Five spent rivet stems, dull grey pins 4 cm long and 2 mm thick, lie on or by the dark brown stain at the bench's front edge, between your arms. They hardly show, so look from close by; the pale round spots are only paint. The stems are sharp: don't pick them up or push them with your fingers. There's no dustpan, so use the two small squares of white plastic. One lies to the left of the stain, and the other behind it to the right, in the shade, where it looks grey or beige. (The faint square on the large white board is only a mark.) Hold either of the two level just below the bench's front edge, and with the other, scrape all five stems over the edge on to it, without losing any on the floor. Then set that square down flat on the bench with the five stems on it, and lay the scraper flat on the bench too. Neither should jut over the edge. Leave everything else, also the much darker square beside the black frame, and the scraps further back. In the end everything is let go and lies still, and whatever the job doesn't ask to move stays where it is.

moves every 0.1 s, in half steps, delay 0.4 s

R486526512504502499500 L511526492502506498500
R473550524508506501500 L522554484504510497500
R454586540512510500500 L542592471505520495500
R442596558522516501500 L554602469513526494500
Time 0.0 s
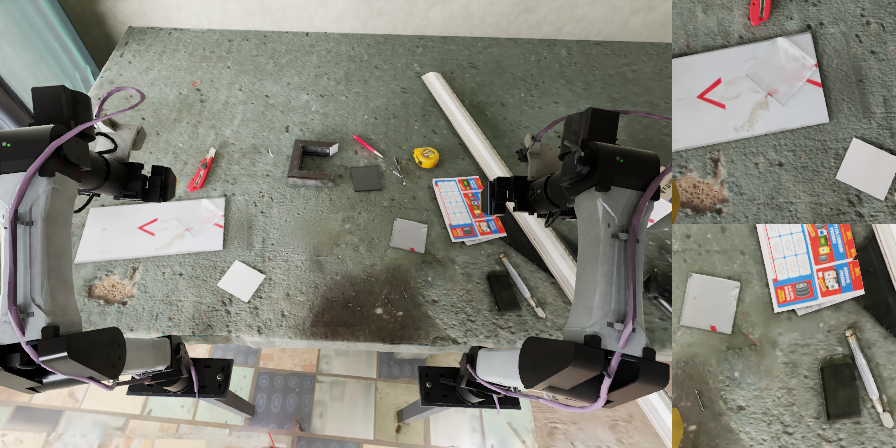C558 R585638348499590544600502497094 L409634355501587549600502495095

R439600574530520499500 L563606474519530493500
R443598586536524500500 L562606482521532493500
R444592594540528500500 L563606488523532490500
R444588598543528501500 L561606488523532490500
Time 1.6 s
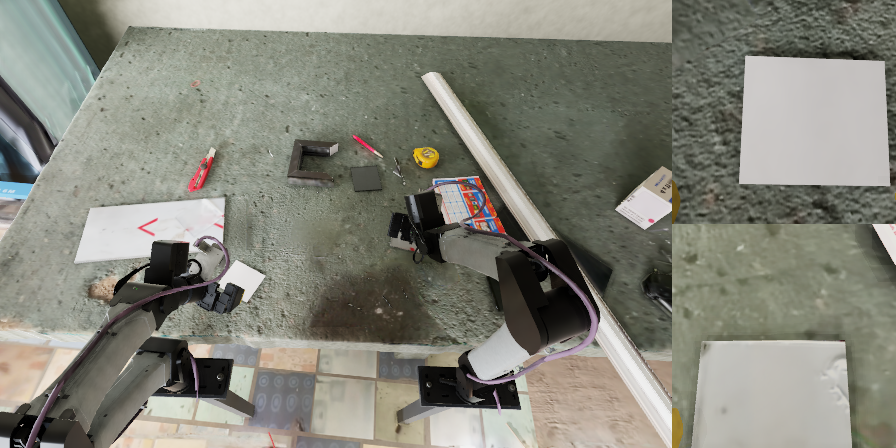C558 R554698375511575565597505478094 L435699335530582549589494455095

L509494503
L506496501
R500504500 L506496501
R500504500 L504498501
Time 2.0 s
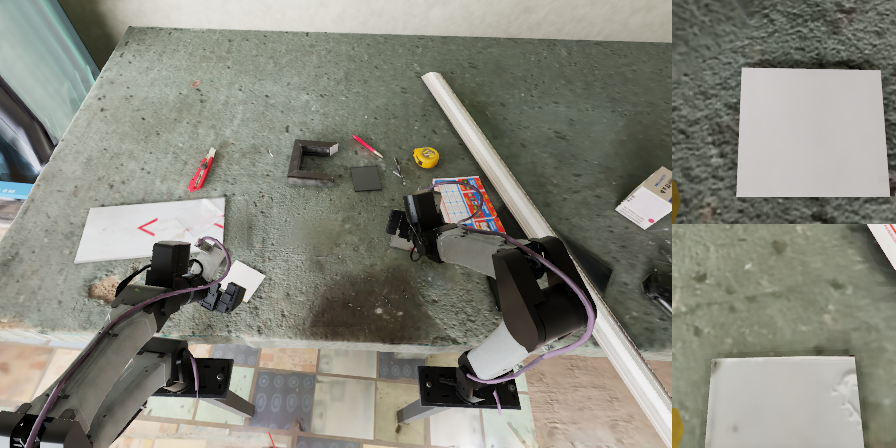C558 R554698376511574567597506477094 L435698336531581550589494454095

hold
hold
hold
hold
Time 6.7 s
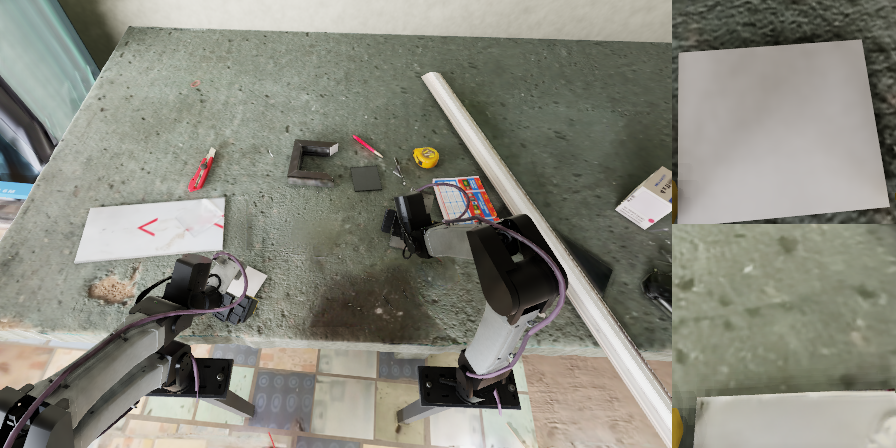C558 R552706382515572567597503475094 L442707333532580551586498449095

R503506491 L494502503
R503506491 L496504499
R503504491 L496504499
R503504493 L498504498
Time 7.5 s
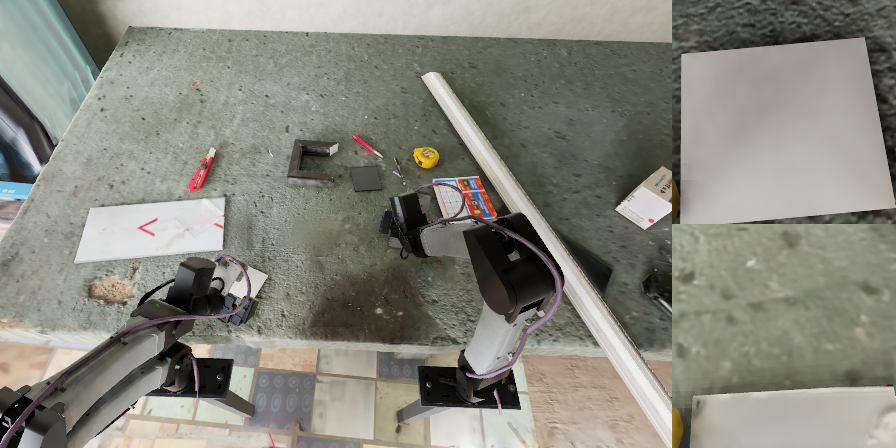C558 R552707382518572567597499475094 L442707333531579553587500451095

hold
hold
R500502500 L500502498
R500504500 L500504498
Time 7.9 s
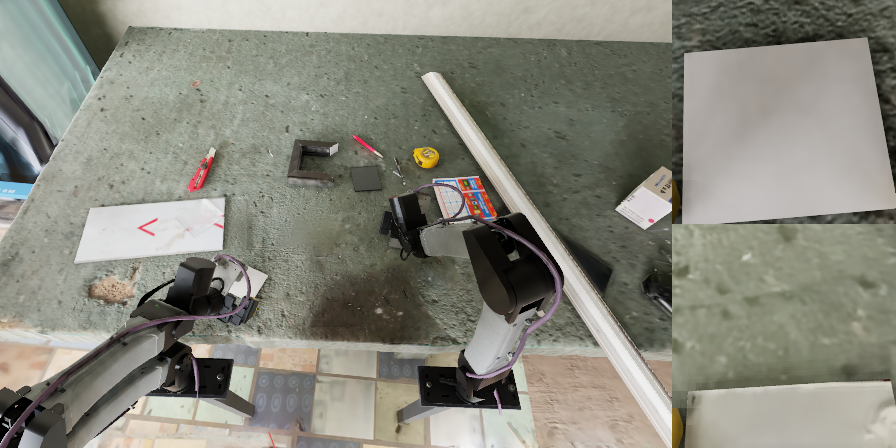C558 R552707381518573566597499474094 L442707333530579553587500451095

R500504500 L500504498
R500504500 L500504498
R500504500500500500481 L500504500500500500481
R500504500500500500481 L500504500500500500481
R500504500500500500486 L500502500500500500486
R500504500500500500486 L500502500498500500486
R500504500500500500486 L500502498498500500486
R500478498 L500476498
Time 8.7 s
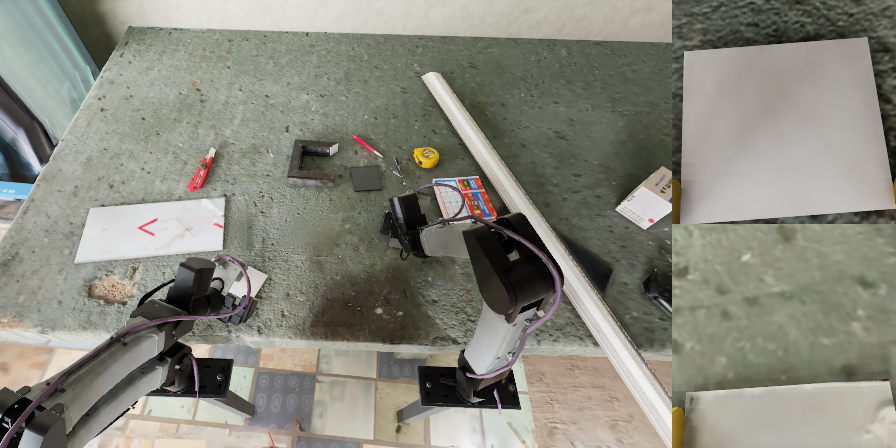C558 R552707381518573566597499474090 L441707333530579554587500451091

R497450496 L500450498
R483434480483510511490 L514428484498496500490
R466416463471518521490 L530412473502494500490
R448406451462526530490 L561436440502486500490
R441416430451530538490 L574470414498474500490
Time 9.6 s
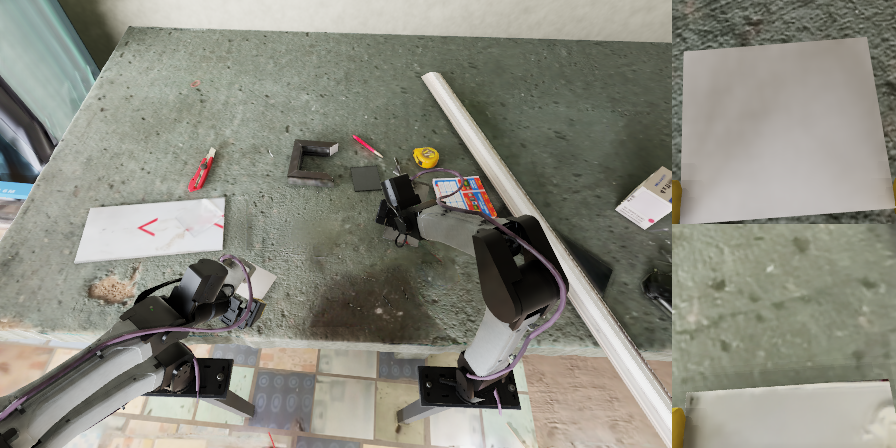C558 R546697380517581556594504466090 L451697325534579551583499445091

R446458389427534538490 L598470428519434477490
R444454387427534538490 L601474421516442475490
R442446388429534539490 L586476428513450480490
R440440388429534539490 L569482437512458486490
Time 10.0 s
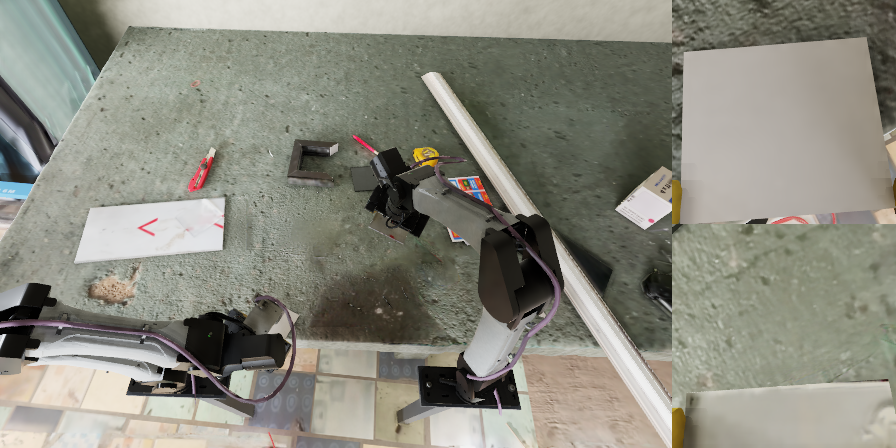C558 R536685371506595530585511448090 L467702303518584551589509455091

R445442395433532537490 L542482457513468494490
R448444403438528532490 L524482474512476500490
R459452417447522526490 L507482491512484502490
R467456430457518521490 L498482498513490504490
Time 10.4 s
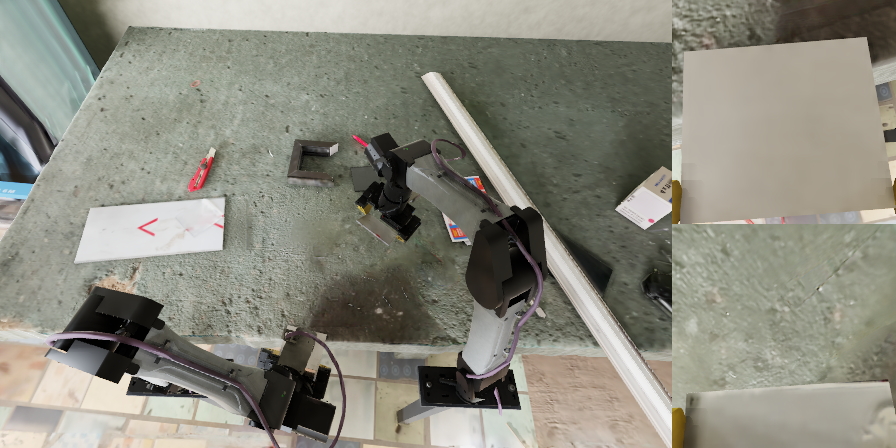C558 R528680363492599506574510434090 L483701289514581556597501474091

R477464443468512517490 L492482503513494506490
R483466454476508512490 L493482505511498508490
R488472461481506509490 L493482509511500506490
R491474467485504508490 L493484509511502506490
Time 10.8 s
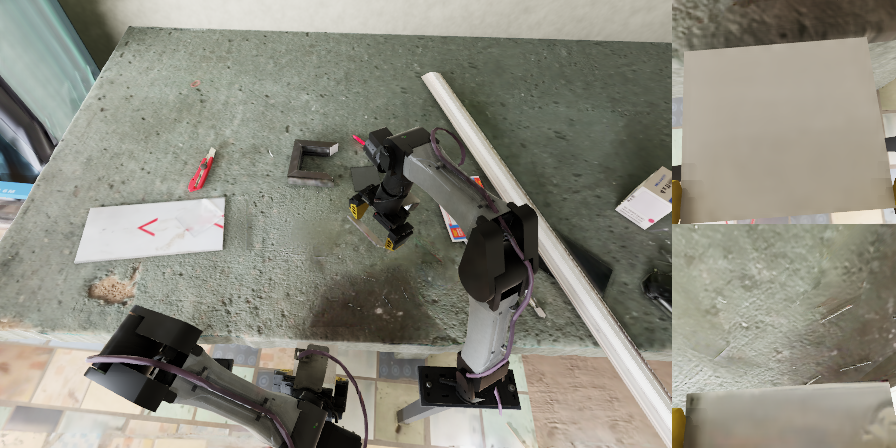C558 R521674354477596484563502422090 L490701283510581558599497487091

R493476471487502506490 L493484509511502506490
R496476472489500506490 L493484509511502506490
R496478474489500506490 L493486509509502507490
R496478474491500505490 L495490507507502505490
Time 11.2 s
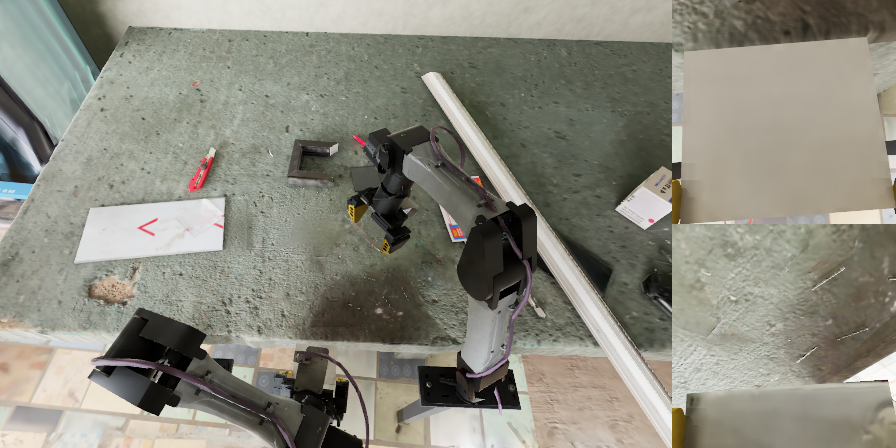C558 R519673352473594479560500420090 L490701282509580559599497489091

R497480478493500505490 L495494505505500505490
R498484484494500503490 L496498503
R498486490
R499490496
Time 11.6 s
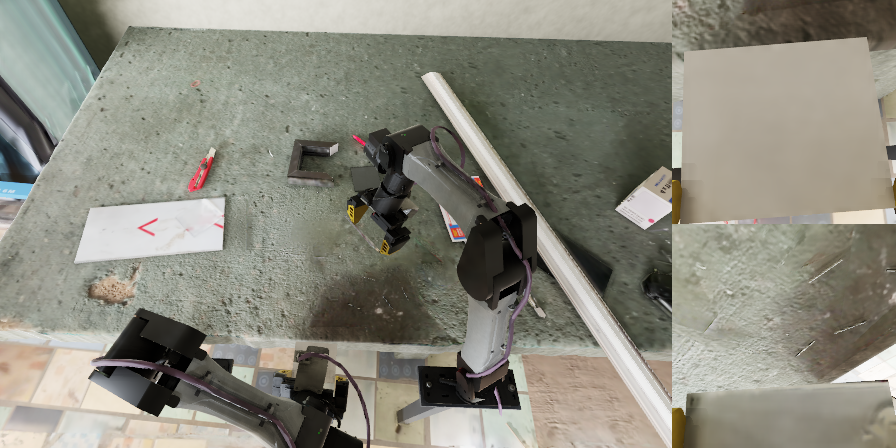C558 R519672350472593477560498420090 L489700283508578561599500488091

R502494498
R502496500
hold
hold
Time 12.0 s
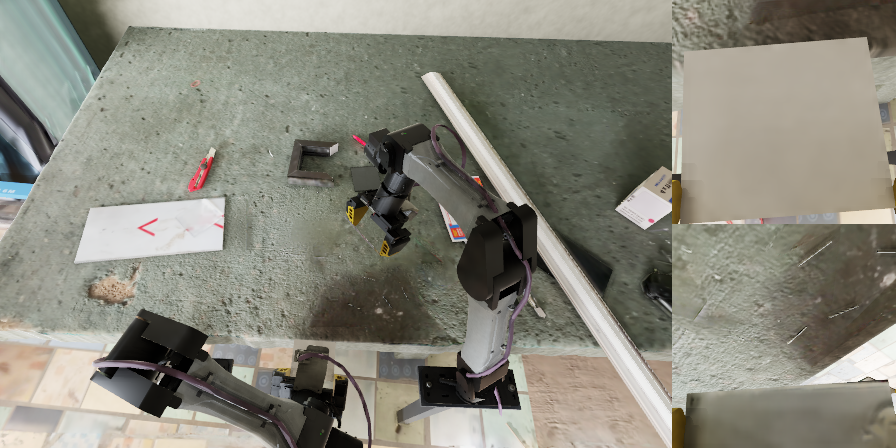C558 R518671348471592474560496420090 L489699284506578563599502488091

hold
hold
hold
hold
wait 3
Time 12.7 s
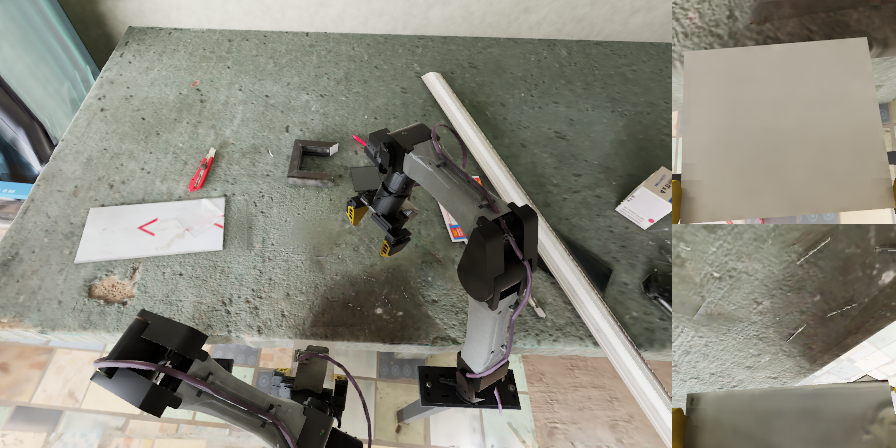C558 R519670348471592474560497420090 L489699284506578563599502488091

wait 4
R487528492496490503490 L500518498
R473554482495480505490 L499536496500498498490
R466562479493476505490 L497546494
R458572478491470509490 L493550497500496502490
R453578481490470512490 L493548497
R457584482487470510490 L496540499
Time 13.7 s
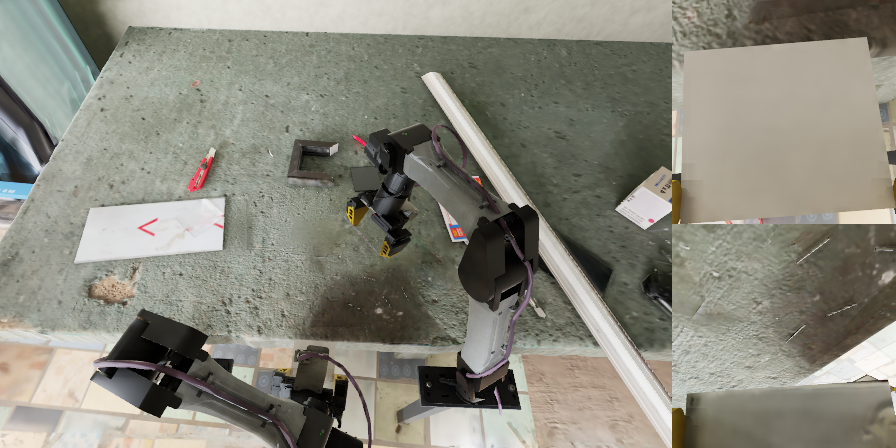C558 R518673347472592473561496421090 L489700283507578562599500488091

R454588479485470510490 L494530501
R454586479486468512490 L494520503
R458580478488470512490 L494512503
R460578476488472512490 L491512505
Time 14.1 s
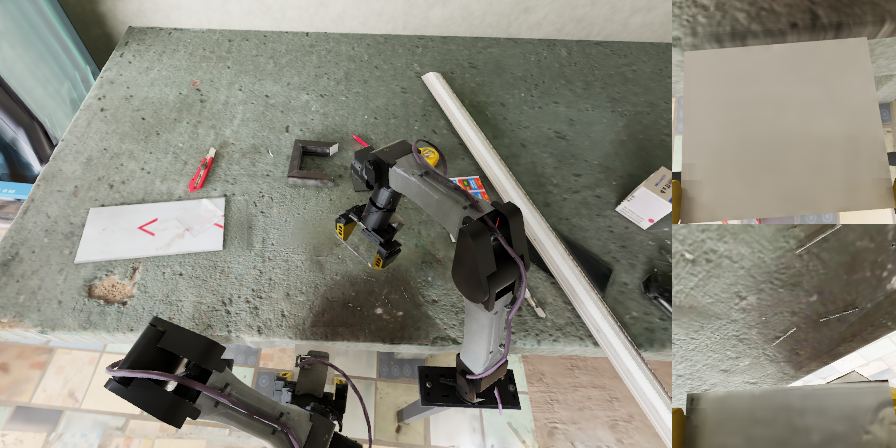C558 R513682342473590466572495431090 L489707283506577563599501490091

R464570477488474512490 L491510505
R469564481487478510490 L491510505
R473556482489480508490 L491508505
R477548485489484508490 L491508505
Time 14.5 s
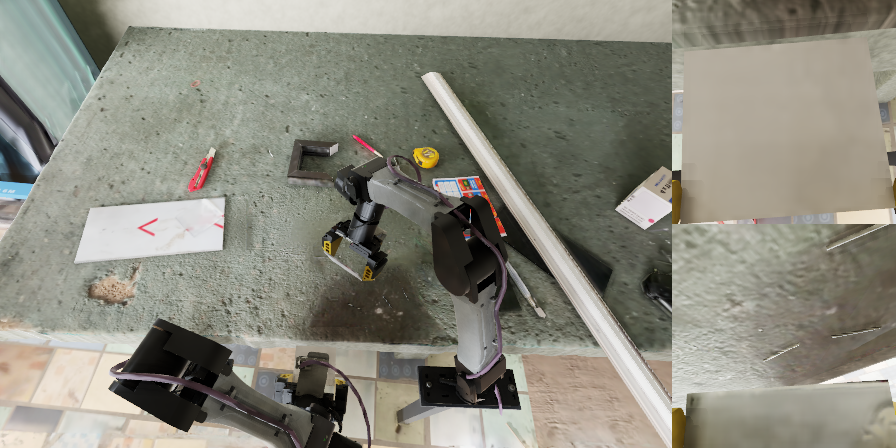C558 R507691339475588459580494440090 L489708283507578563599500490091

R482536489491488507490 L490508504
R489526492493492505490 L495506507
R493520495492494503490 L498504512
R493518495492496503490 L499504516
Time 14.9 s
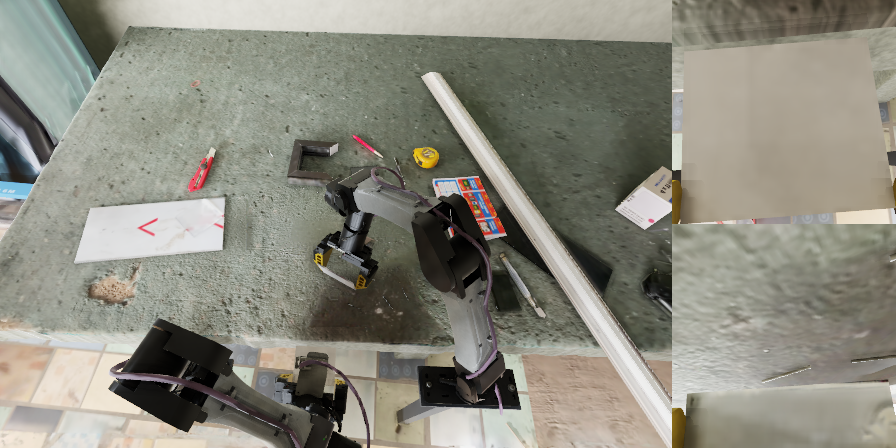C558 R503699337477585453586495449090 L489709283507578563599500490091

R495516495492496503490 L501502518
R495516495492496501490 L502502516
R495514497494498501490 L504504516
R495506497 L503504518
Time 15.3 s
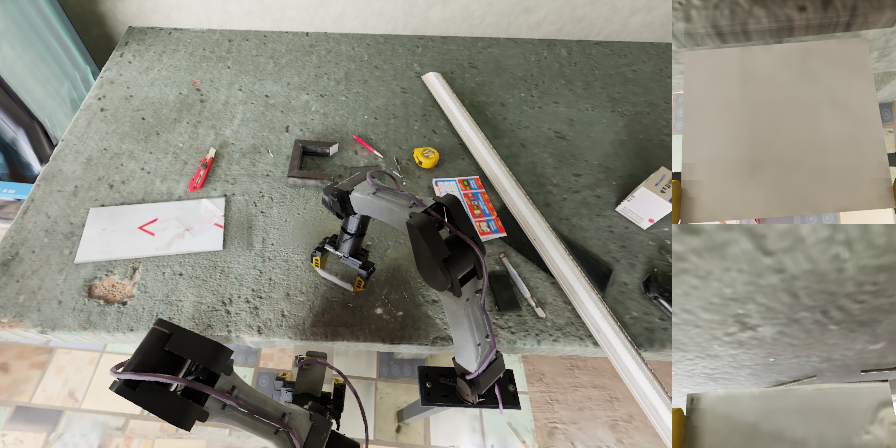C558 R502701336477585452587496451090 L488710284505577563599501490091

L503500518
R498496498 L500496516
L500494516
L500492516
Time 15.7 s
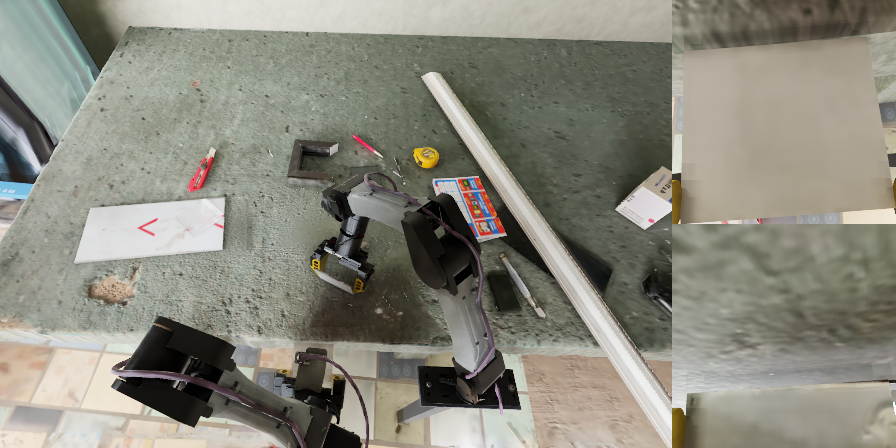C558 R502703336477583449588495453090 L488711285505578562599501489091

L501492518
L501492518
L500492516
L500492516
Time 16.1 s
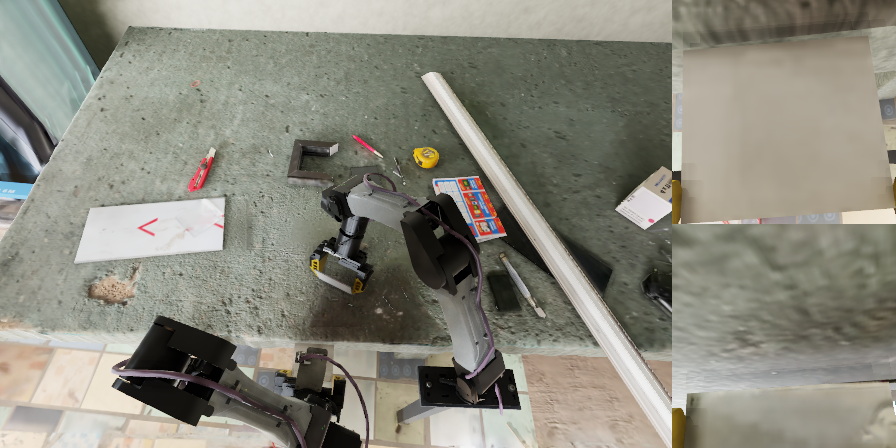C558 R501703336477583449588496453090 L488712285505579561599501489090

R502500500 L500492516
R500504500 L500492516
R500506500 L500492516
R502508500 L500492516
R502510500 L500492516
R502514500 L500492516
R502516500 L500492516
R502518500 L500492516
R502520500 L500492516
R504522497 L500492516
R504524497 L500492516
R503526495 L500492516
R505528495 L500492516
R505528495 L500492516
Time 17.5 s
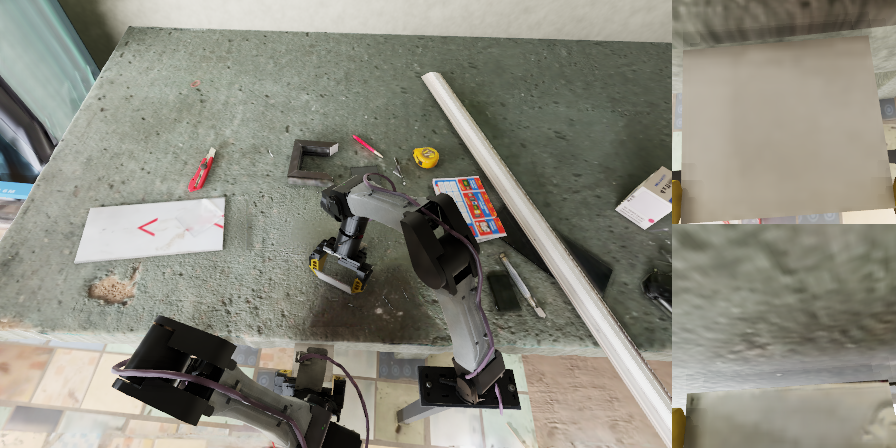C558 R501703336476583450588497453090 L488712285505579561599501489090

R505526495 L500492516
R505522495 L500492516
R505522495 L500492516
R505522495 L500492516
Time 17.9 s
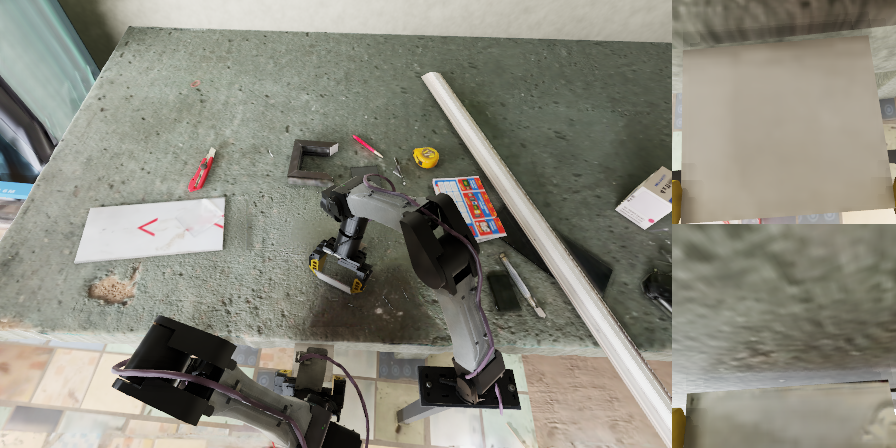C558 R501704336476583450588497453090 L488712285505579561599501489090

R500500500500500500490 L500492516
L500492516
L500492516
L500492516
R500500498500500498490 L500494514
R497502496497498496490 L500494512
R495500493 L500496510502498500490
R490500487497496496490 L499496508
R482500476500492498490 L501498504
R477500469500488498490 L500498502500500500490
R474500464500486498490
R476500465500486498490
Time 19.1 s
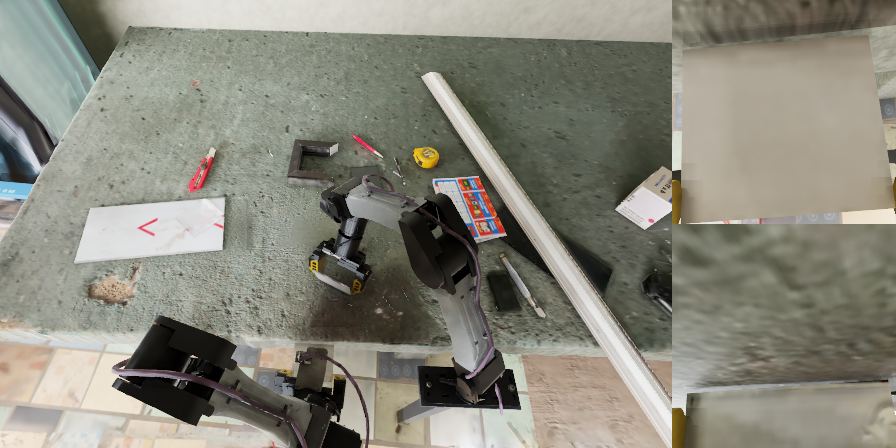C558 R500704335477583450589496454090 L488712285505579561599501489090

R478500465500488498490
R478500465500488498490
R478500465500486498490
R478500465500486498490
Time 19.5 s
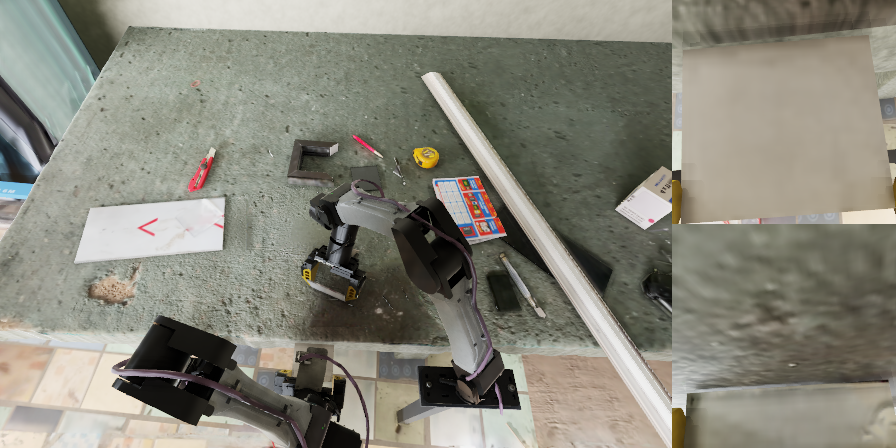C558 R497705330481583448591496460090 L488712285505579561599501489090

R480500465500488498490
R480500463502486498490
R480500461502486498490
R482500462502486500490
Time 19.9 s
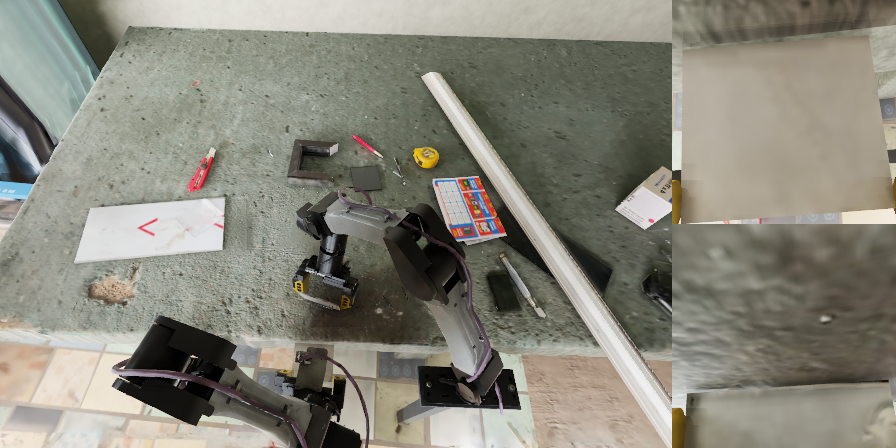C558 R493705323486583446595496468090 L488712285505579561599501489090

R485498466502488500490
R485498466502488500490
R486498464502488500490
R486498462502486500490
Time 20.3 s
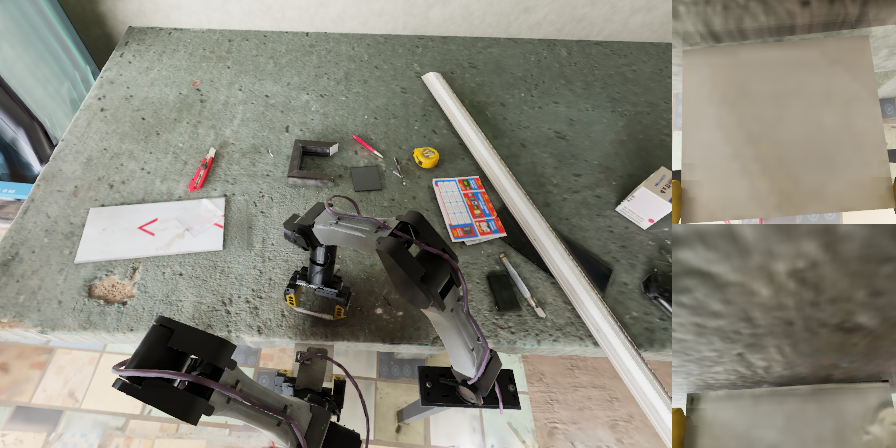C558 R489705316490583445597496477090 L488712285505579561599502489090

R488498461502486500490
R488498461502488498490
R490498461502488498490
R490498461502488498490
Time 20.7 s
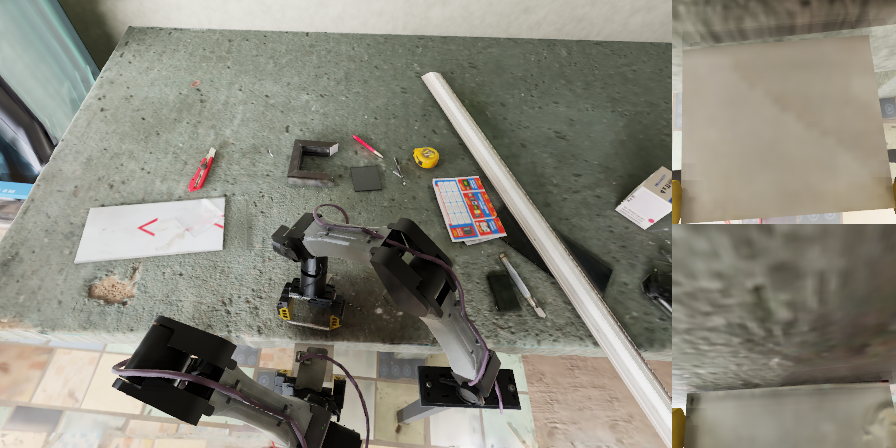C558 R486705309495583444599496484090 L488712285505579561599502489090

R494496477502492500490
R499492492
R506482523
R513472545
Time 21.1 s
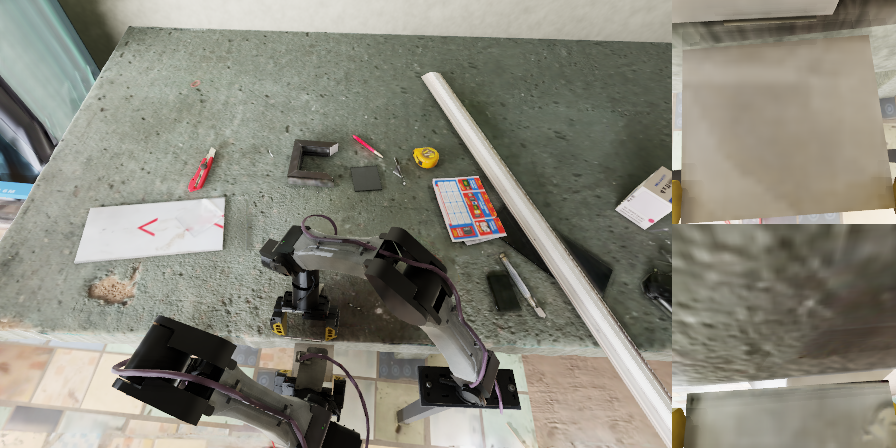C558 R484705302499583444600496493090 L488712285505579561599502489090

R528458562504512497490
R544452574505524495490
R546460560505522493490
R549446555509526495490
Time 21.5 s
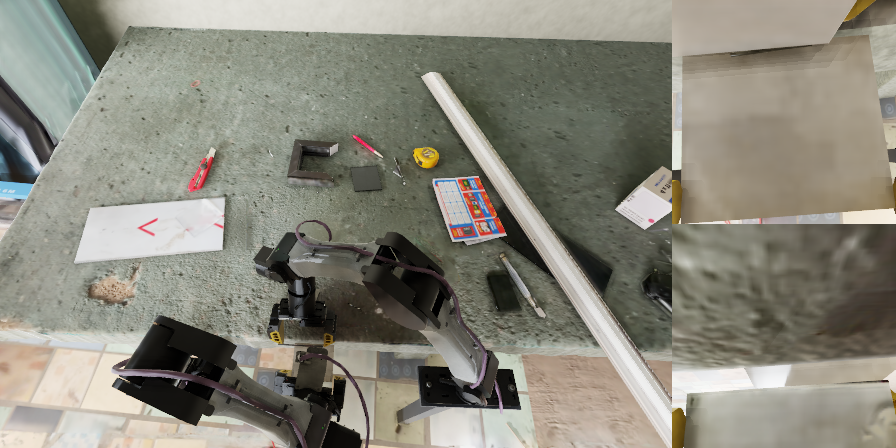C558 R483704301500583444600497495090 L488712285505579561599502489090

R553434554511530494490
R548434547511528494490 L500498500
R551434555511532494490
R558438560511536492490
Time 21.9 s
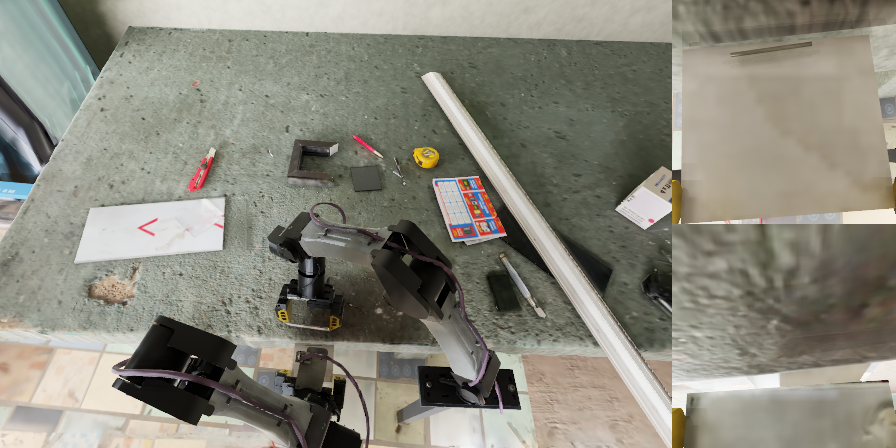C558 R488701311495583445598495483090 L488712285505579561599502489090

R554446550509534493490
R557440554509534493490
R557438556511536492490
R552442549509532493490
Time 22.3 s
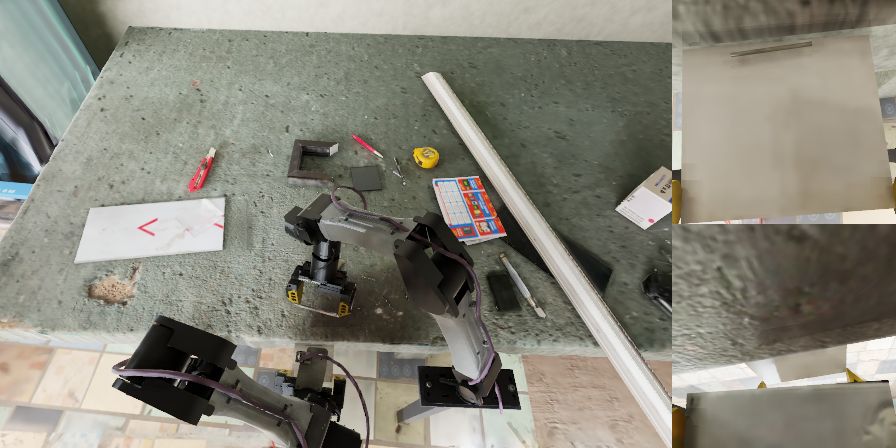C558 R493695318489585449596495471090 L488712285505579561599502489090

R555438554511534494490 L500498498
R555432556513536494490
R549434553513532494490
R551430557514534496490
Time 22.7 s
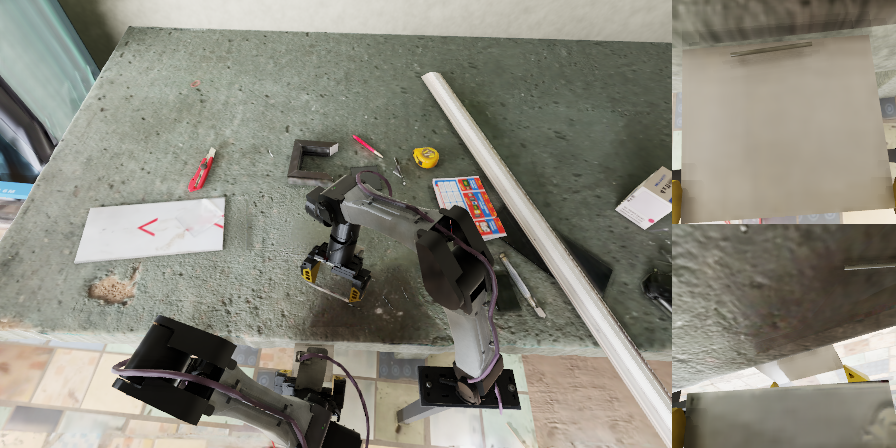C558 R500689326483587453589493455090 L488712285505579561599502489090

R549434553513534494490
R550436549511532494490
R540446536511524494490
R535450529512520496490
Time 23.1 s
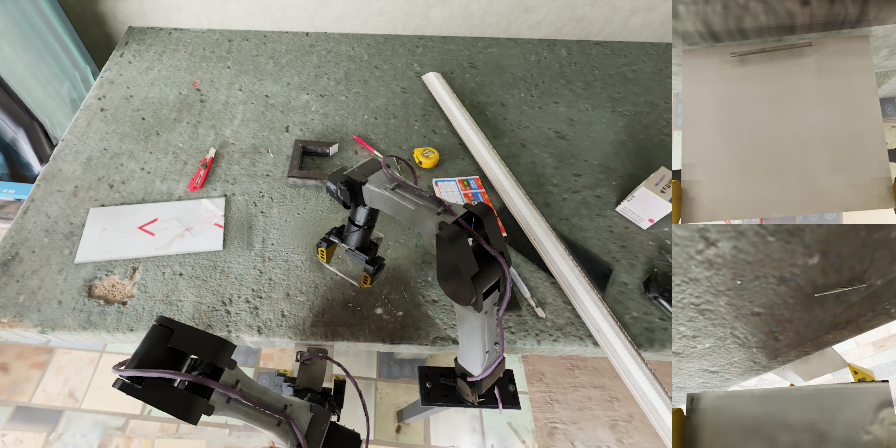C558 R507683335477588459580493440090 L488712285505579561599502489090

R532452523510518496490
R532452525512518496490
R531452528512518496490
R530456524512516496490
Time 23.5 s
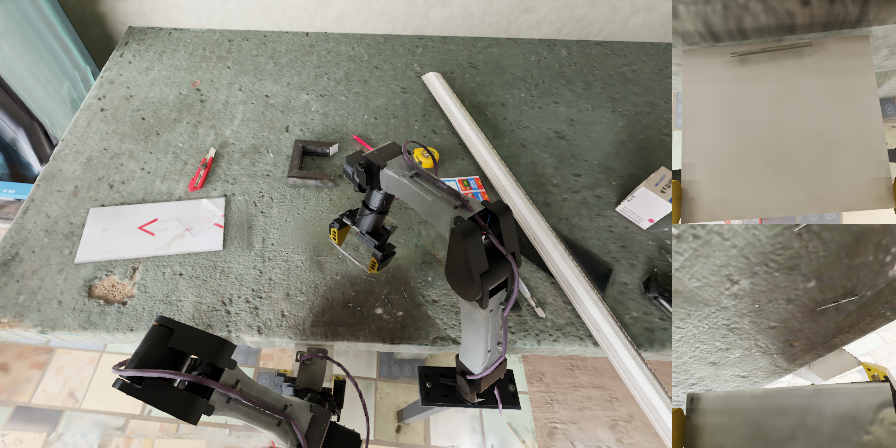C558 R511679341474590464572493431090 L488712285505579561599501489090

R525456520510514498490
R525458518510514498490
R525458518510514498490 L500498498
R525460518510514498490
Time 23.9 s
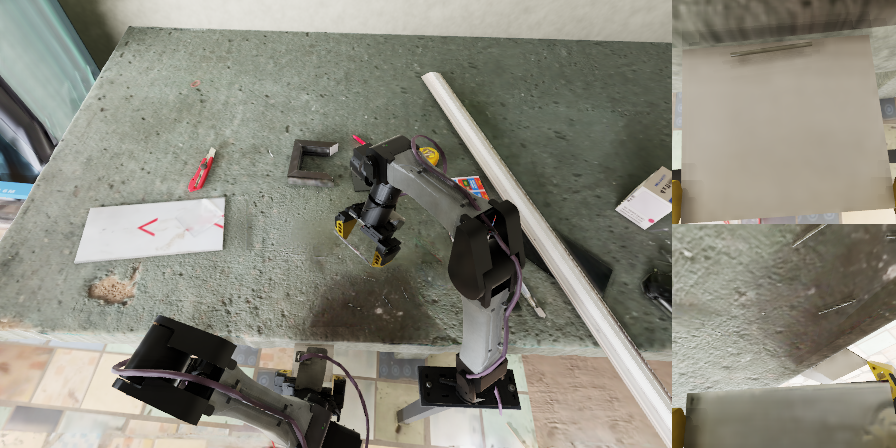C558 R514676345473590467566493426090 L488712285505579561599501490090

R522462513510510498490
R520466509510508498490
R517466505510506498490
R515468506510506498490
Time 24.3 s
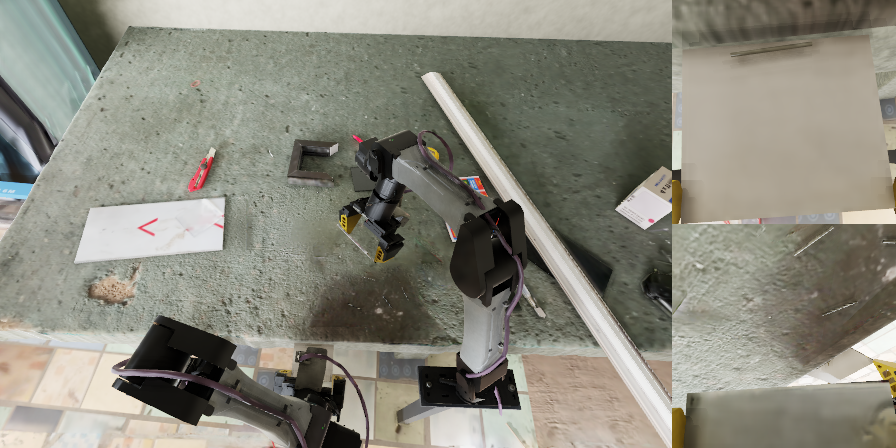C558 R516675347472591469563493423090 L488712285505579561599502490090

R515466506510506498490
R515466506510506498490
R513470506510504498490
R509480505506502499490
R504496501
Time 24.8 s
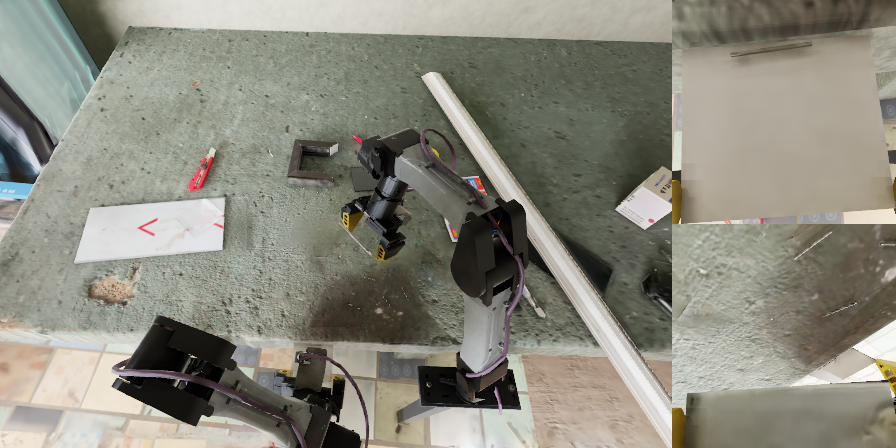C558 R516674347472591469562493422090 L488712285505579561599502490090

R502506502
R500508502
R500508502
R498508500
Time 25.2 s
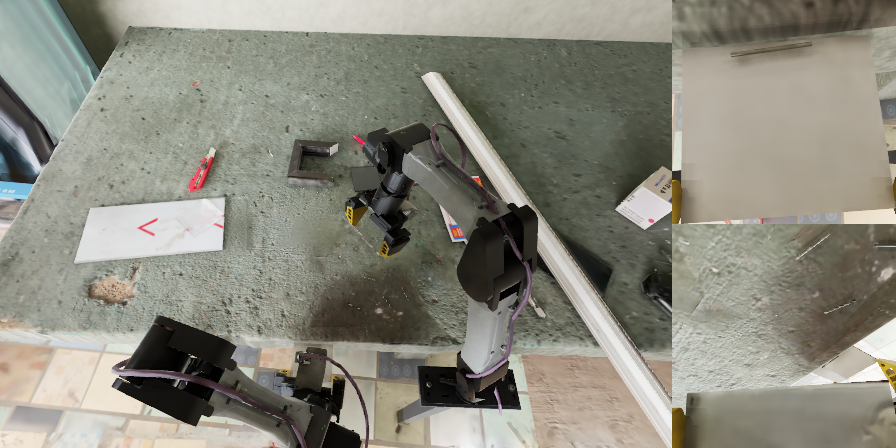C558 R518670348471592474560497420090 L488712285505579561599502490090

R498506500
R498506500
R498506500
R498506500
R498506500
R498506500
R498506500
R498504500
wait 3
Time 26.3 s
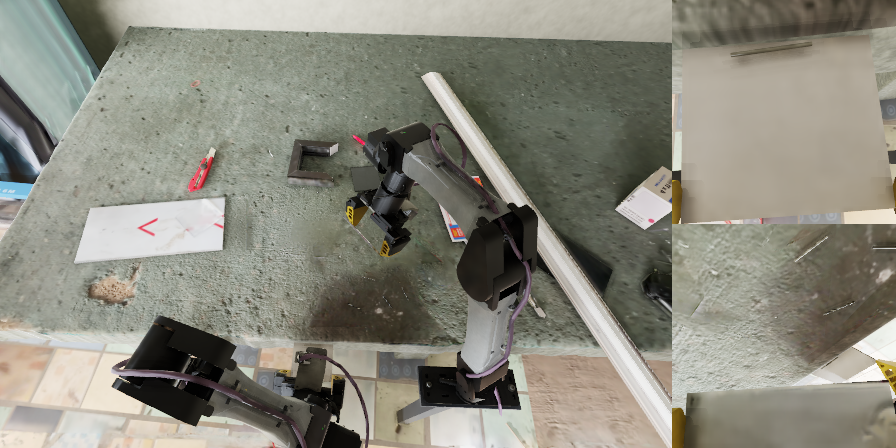C558 R518670348472592474560496420090 L488712285505579561599502490090

hold
R510528496499500504490 L501500496
R521556495495498509490 L501500492
R531576493494496511490 L498498490
R521546503500496514490 L497500492
R513542508505494519490 L500500490
R513548504505492521490 L506498489502498502490
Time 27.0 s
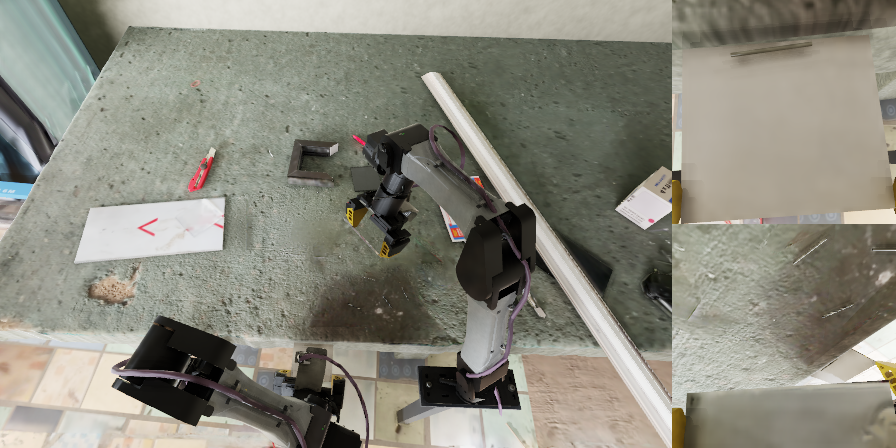C558 R520675346473591470560492421090 L488711285505579561599502490090

R522566497501492520490 L512496488504496501490
R516548501503494518490 L503502493505496503490
R511546506505492517490 L500512502507498509490
R509548505502492516490 L497518507508498511490
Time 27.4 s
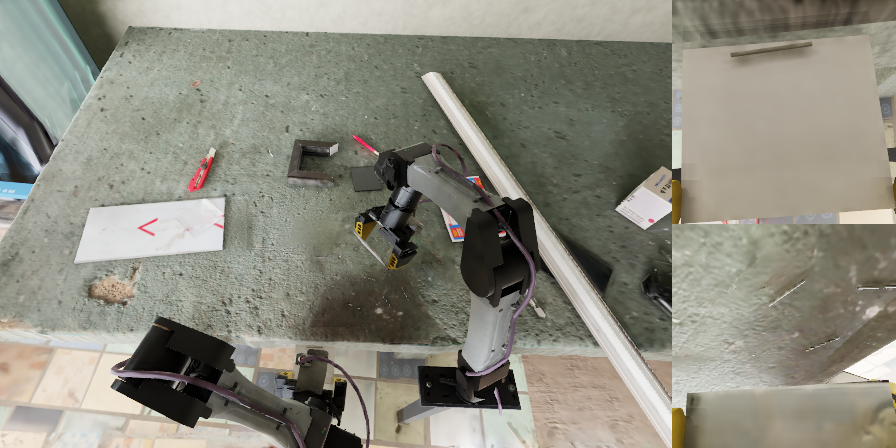C558 R524684346470589466561490421090 L489711284507579561599500489090

R512556498498492514490 L503518508508498511490
R514552498496494513490 L503516508505498509490
R510542498498496512490 L501514508505500509490
R504528499500496512490 L497516509506500511490
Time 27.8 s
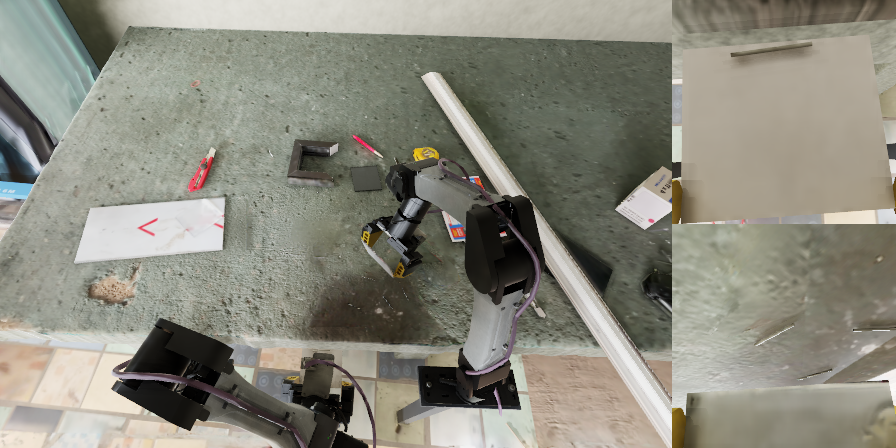C558 R529693345465587464563493422090 L493709281509579560599496490090

R500516498502496510490 L500516512506498511490
R498506498501498508490 L502518514506498511490
R497502496501498506490 L504518514506500511490
R497500496 L504518514506500511490
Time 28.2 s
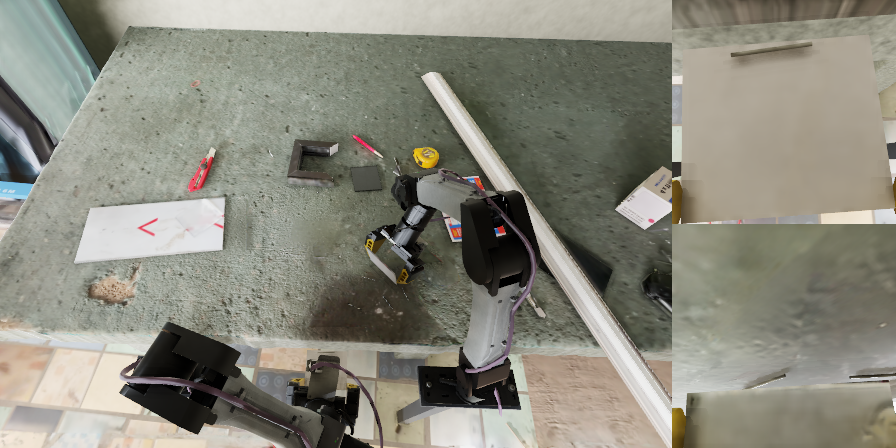C558 R532702344463584461564493424090 L496708280510579560599496490090

R497500494 L504518512506500511490
R497500494 L504518512506500511490
R499500494 L498518512506500513490
L492520511506500513490
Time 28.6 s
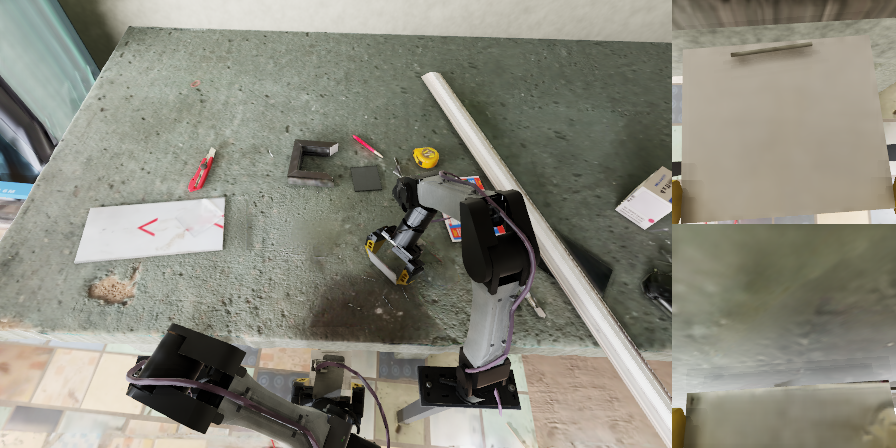C558 R532702345462584462565495425090 L499708281509579560599495491090

L486520512506500513490
L486520512506500511490
L486520512506500511490
L486520512506500511490
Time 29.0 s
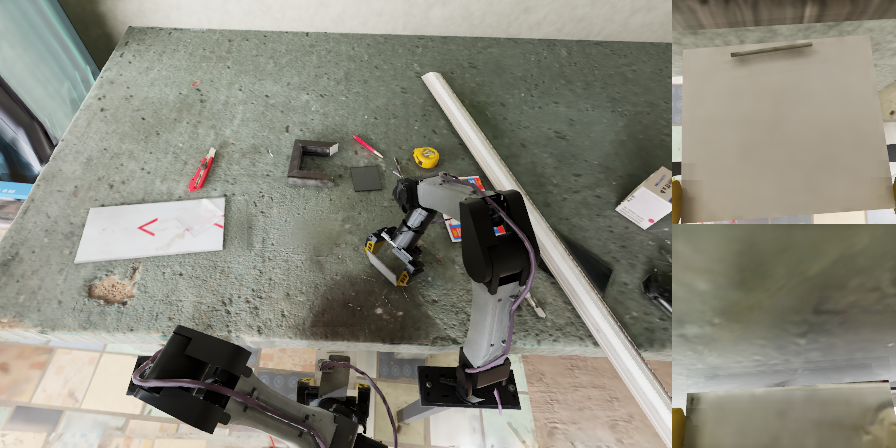C558 R531703344461583461566495425090 L501708281509579561599495491090

L487518510506500511490
L489510508503500508490
L494504503
hold
